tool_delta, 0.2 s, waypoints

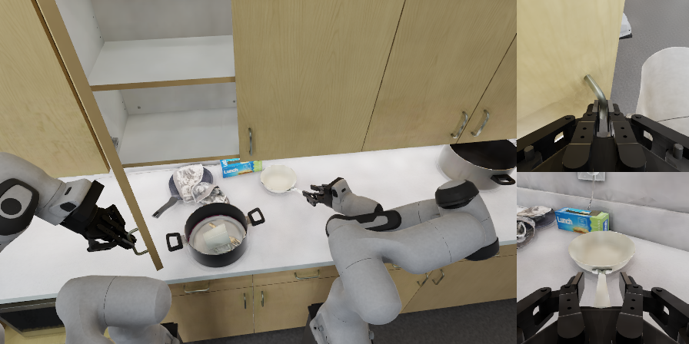R 217 1047 932, -61 39 69, 75 1 66, 42. L -324 702 458, 64 77 -4, -6 0 -100, 8. Camera 1149, 0 71 71, 100 0 0

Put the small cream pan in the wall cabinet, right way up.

R487500522501498500501 L500500500500500500492
